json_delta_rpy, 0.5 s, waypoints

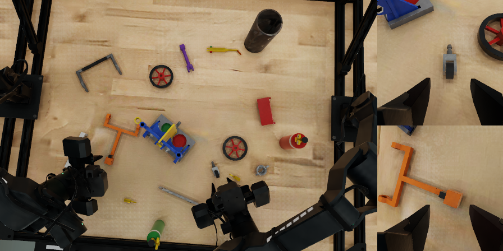R 180 -209 58, -37 29 -88, 93 8 -36, 38. L 209 110 43, -59 -28 -76, -41 91 -2, 37. Camera 148 21 756, -12 -1 -99, -7 100 0

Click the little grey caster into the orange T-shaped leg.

{"right": {"position": {"x": 6.3, "y": 3.2, "z": -1.1}, "rotation": {"roll": 14.6, "pitch": -6.1, "yaw": 27.9}, "grip": 0.48}, "left": {"position": {"x": 0.0, "y": 0.2, "z": -0.2}, "rotation": {"roll": 0.0, "pitch": 0.0, "yaw": -0.1}, "grip": 0.45}}
